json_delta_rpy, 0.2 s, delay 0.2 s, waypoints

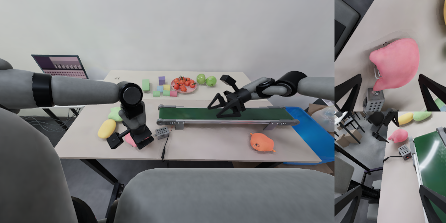R 401 -136 172, -25 85 -46, 91 4 -41, 89. L 350 185 67, 23 19 -96, 74 60 29, 90. Base. Camera 64 59 515, 70 0 -72, 0 -100 0

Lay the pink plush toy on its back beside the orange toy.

{"right": {"position": {"x": 4.0, "y": 10.0, "z": 4.0}, "rotation": {"roll": 2.2, "pitch": 1.9, "yaw": -2.2}, "grip": 1.00}, "left": {"position": {"x": 15.0, "y": 15.0, "z": -30.0}, "rotation": {"roll": -0.6, "pitch": -0.3, "yaw": 0.2}}, "base": {"forward": -0.4, "left": 0.0, "turn_left": 0.1}}
